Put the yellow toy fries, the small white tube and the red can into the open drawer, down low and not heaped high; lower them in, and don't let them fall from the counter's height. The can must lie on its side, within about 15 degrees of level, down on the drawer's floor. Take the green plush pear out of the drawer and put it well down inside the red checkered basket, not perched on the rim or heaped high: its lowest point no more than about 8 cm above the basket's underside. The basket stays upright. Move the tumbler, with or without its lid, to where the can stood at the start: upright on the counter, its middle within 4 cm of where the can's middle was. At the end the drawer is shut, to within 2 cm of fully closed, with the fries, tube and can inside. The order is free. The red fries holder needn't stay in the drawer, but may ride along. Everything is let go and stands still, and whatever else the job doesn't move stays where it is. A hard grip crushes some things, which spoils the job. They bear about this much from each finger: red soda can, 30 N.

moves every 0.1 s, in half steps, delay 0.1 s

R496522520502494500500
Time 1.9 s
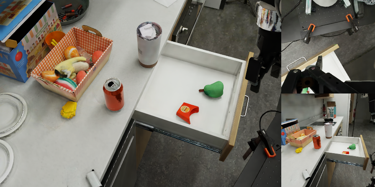C556 R580657357510594468422488439088e649575288

R492542543504486502500
R492546547504486502500
R493558557504482500500
R492564565506478501500
R490570571506474501500
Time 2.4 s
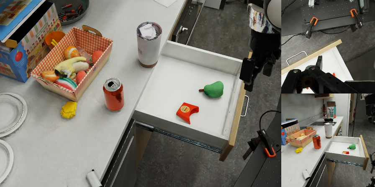C556 R578664364511595471426489433088e645574292

R495554553506480501500
R495556555506480501500
R493558559506478503500
R494564567508474503500
R497552553506480501500
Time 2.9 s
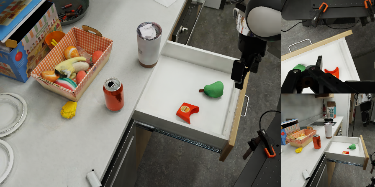C556 R576675374512596476435490425088e638572300

R497556553506478503500
R495560559507476505500
R494566567509474505500
R499552552506480503500
R499556552506480503500
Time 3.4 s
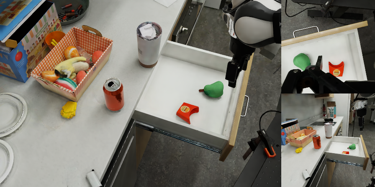C556 R575685384512597481444491417088e631571307

R497560556507478505500
R496568567509474507500
R499552550506480503500
R499556552506480503500
R495560557507478505500
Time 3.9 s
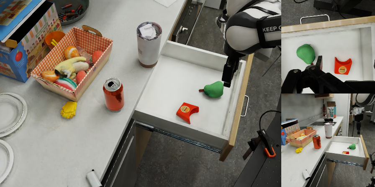C556 R574696392511598485454492412088e625572315

R494566567509474509500
R497552553507480507500
R497554555507480507500
R493558559507480509500
R492566567507478511500
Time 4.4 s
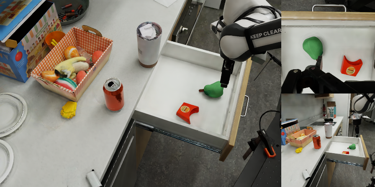C556 R574707401509599492467495406088e618574322

R495552555505484510500
R497552556505484510500
R495548555505484510500
R495544555507484509500
R496540549507486509500
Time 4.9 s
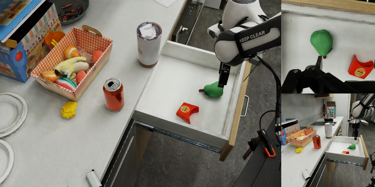C556 R574717409505600495477497403088e612577329

R496534543505488508500
R495524535503490506500
R495520529503492506500
R494516525505492506500
R496516522505492508500
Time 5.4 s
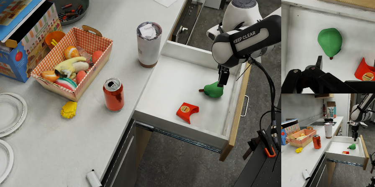C556 R575723414503600498482498402088e608580334

R498514520503492508500
R500516518503492508500
R502514518503494506500
R497508514503496506500
R495504512502498504500
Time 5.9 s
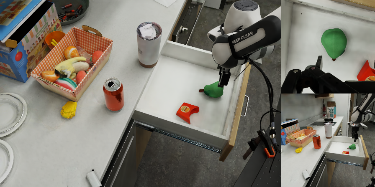C556 R577726416502600499486499401088e607581336

R493500511
R491498511
R491498511
R491498511
R495500509
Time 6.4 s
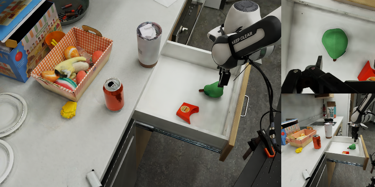C556 R576726416501600499486499401088e607581336

R497500506
hold
hold
hold
hold
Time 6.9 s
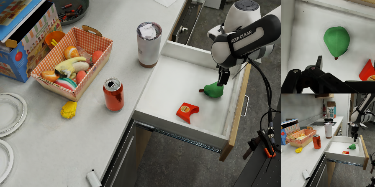C556 R576726417500600500487500401088e606582338

hold
R501526512500498502500
R500554526500494502500
R503558528
R505576528
R504586524500496500500
R502566518
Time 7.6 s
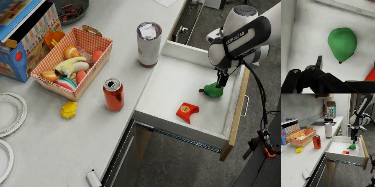C556 R576736421499600500489500401088e603587343

R503562512
R501556506
R498550504
R498548502
R498542502
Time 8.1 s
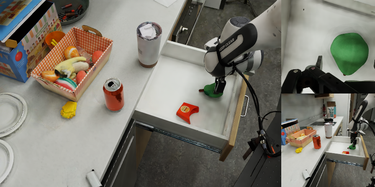C556 R577747421499600500490500401088e600593351

R498538502
R498524504500500500460
R498512504500500500460
R498504504502500500460
R498498504502500500461
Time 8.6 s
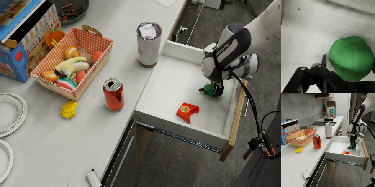C556 R577752421499600500490499401064e598596354

R498498500500500500471
R498498498500500500475
R507476487500500498475
R516454474500500496475
R518424472
R517400470
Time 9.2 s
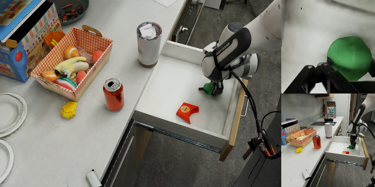C556 R577750422499600501490501401060e599594352

R515380469
R515372469495500494490
R512382475496502496490
R508394481
R510428479
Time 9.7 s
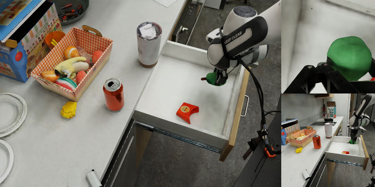C556 R576731423498600501491501400060e604586343

R514458477495502494490
R516480474495502494490
R518490474495504494490
R518492474497504492490
R518492476497502494490
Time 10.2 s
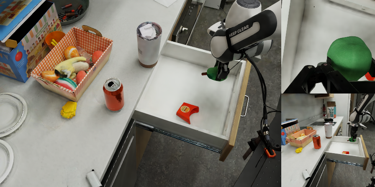C556 R576727423498600501491501400060e606583340

R514490479497502494490
R509488485
R503490492
R502494498
hold
